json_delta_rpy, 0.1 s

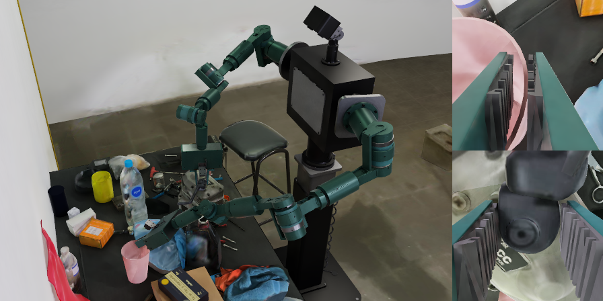R 448 -18 232, 0 -8 -100, 97 -23 2, 32. L 733 185 187, 68 -37 -63, -61 -77 -19, 9. Camera 866 1413 1391, -28 -78 -56, -94 34 0

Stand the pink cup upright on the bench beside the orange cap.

{"right": {"rotation": {"roll": -0.1, "pitch": 0.1, "yaw": -0.1}, "grip": 0.65}, "left": {"position": {"x": -0.1, "y": 0.1, "z": 8.7}, "rotation": {"roll": 0.0, "pitch": -0.2, "yaw": 0.0}, "grip": 0.00}}
